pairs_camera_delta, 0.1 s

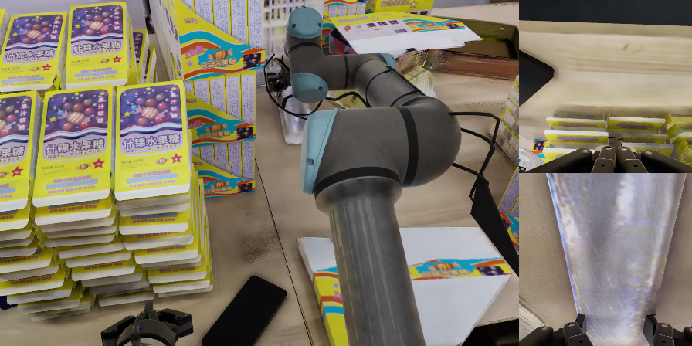R 86 -214 1323, -4 33 94, -100 6 -6, 60. L -170 216 758, -18 -10 98, -98 15 -17, 0. Camera 752, 0 -74 -68

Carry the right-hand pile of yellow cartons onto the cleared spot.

R: position x=+0 y=+0 z=+0 grip=-40 | L: position x=+0 y=+1 z=+3 rotation rx=+0.0 ry=-0.4 rz=-0.3 grip=-1
